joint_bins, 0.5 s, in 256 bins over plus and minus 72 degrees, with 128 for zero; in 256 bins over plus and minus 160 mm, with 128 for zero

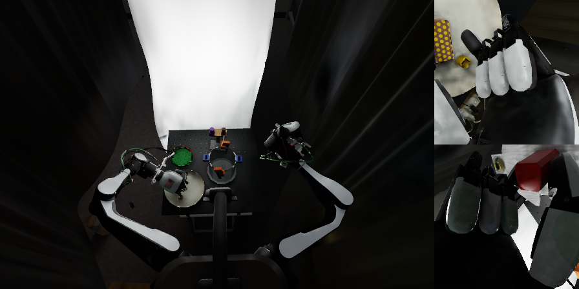R joints 9 -59 61 123 82 151, 450 -335 212, -5 -4 -100, -88 48 3, 26, tips 39 97 69, 43 48 76, 23 76 1, 39 72 -12, 53 71 -25. L joints 42 -59 88 95 -90 60, 380 180 59, 14 -10 -99, -64 -77 -1, 33, tips 33 -103 77, 36 -47 83, 15 -76 10, 30 -76 -4, 44 -76 -15. Camera -127 35 1157, 54 -3 -84, -4 -100 1

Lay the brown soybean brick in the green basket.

128 128 128 128 128 128 0 128 128 128 128 128 128 128 128 128 128 128 128 128 128 128 133 127 128 125 129 134 85 128 128 128 128 128 128 128 128 128 128 128 128 128 128 128
